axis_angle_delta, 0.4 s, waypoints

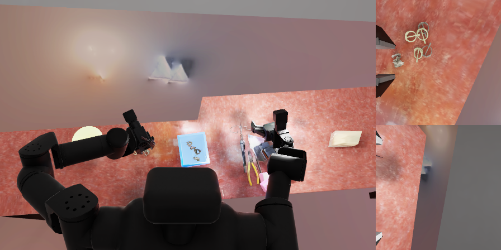R 470 -329 139, 80 21 -57, 27 -96 2, 107. L 334 173 57, 1 -1 -100, 50 -87 1, 38. Camera 1 -10 1259, 35 0 -94, 4 -100 1

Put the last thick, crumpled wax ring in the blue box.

left position: -0.1 0.1 -1.3; rotation: 0.58 0.67 -0.46 0.2; gripper: 4.0
